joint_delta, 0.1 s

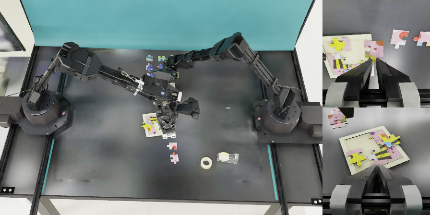R joints -28 50 -6 -117 -84 45, 41 10 15, -89 21 -41, 22 97 1, 0. L joints -8 33 -9 1 65 -18, -66 -23 55, 1 -2 -100, -99 -16 0, 4. Camera -773 -23 1254, 56 1 -83, 3 -100 0

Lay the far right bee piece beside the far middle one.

R498505502490510505500 L405583367495566423496
